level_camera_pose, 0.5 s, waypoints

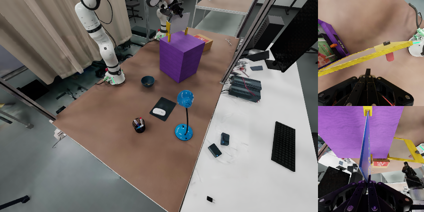R 182 339 1184, 58 69 43, -62 4 78, 4. L 181 525 1523, 0 100 0, -15 0 99, 0. Camera 861, -1 81 59, 100 1 0
R545585546558569543438504578004 L545631631500600500485500599000

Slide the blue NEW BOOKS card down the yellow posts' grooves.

R545586546559568544438503578000
